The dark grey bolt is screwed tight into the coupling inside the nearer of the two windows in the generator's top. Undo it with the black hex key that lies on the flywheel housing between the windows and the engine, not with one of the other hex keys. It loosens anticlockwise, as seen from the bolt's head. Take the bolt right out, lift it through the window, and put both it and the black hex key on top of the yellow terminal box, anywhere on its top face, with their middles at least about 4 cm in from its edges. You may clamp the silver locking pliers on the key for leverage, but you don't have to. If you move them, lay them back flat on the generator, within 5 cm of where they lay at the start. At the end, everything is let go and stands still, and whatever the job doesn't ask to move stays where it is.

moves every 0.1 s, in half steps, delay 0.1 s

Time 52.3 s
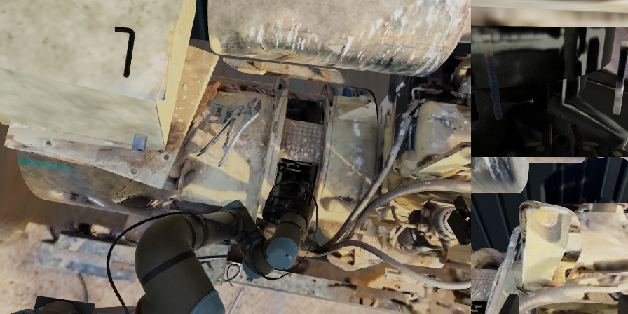C571 R616684294512553584599499487088 L555800333533555577507417556019

L500500500500500500481
L500500500500500500481
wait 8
L500502500488500503490
L500502498478500503490
L500502498470500504490
L500502498470500504490
L500502498470500504490
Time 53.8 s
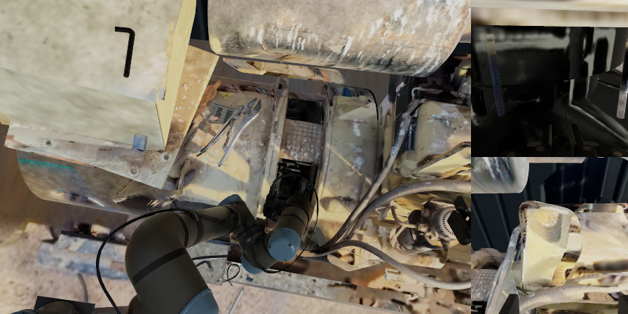C571 R616684294512553584599499487088 L555800333531565569509425566019

L499500496470500504490
L499500496470500504490
L499500496470500504490
L501500498470500504490
L501500498470500504490
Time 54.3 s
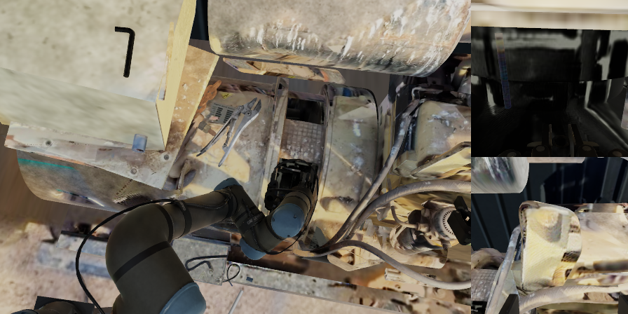C571 R616684294512553584599499487088 L554801333529580552511443582019

L499500496470500505490
L499498496470500504490
L500498498482500503490
L500498498492500500490
hold
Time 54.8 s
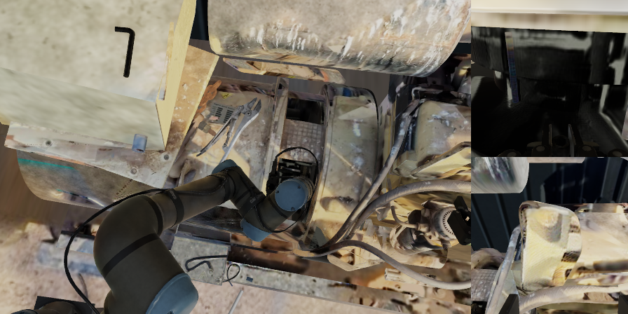C571 R616684294512553584599499487088 L554801332527590535512461591019

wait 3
L498498500
hold
L498498500
L498498500
L496498501
L494500501
L490500502
L488498503
L488498501
